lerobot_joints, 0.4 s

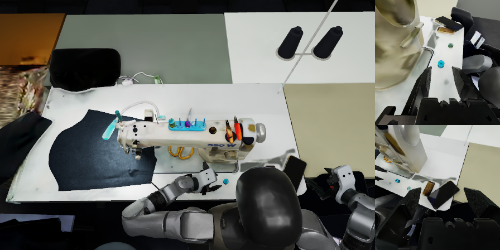R joints 27 -41 -71 -45 32 70 69, 162 -278 184, 72 32 -61, 37 -93 -5, 82. L joints -12 72 -45 -32 -37 8 -22, 169 41 65, 22 -83 -52, -96 -27 4, 40. Camera -24 157 937, 45 0 -90, 0 -100 0
{"right_j1.pos": 26.9, "right_j2.pos": -40.5, "right_j3.pos": -70.6, "right_j4.pos": -44.8, "right_j5.pos": 31.9, "right_j6.pos": 69.9, "right_j7.pos": 68.9, "right_grip.pos": 100, "left_j1.pos": -11.9, "left_j2.pos": 71.7, "left_j3.pos": -44.7, "left_j4.pos": -32.2, "left_j5.pos": -37.1, "left_j6.pos": 8.2, "left_j7.pos": -21.7, "left_grip.pos": 48}

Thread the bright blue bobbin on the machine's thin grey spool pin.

{"right_j1.pos": 26.9, "right_j2.pos": -40.5, "right_j3.pos": -70.6, "right_j4.pos": -44.8, "right_j5.pos": 31.9, "right_j6.pos": 69.9, "right_j7.pos": 68.9, "right_grip.pos": 100, "left_j1.pos": -9.0, "left_j2.pos": 66.2, "left_j3.pos": -44.5, "left_j4.pos": -27.8, "left_j5.pos": -30.8, "left_j6.pos": 4.7, "left_j7.pos": -22.7, "left_grip.pos": 49}
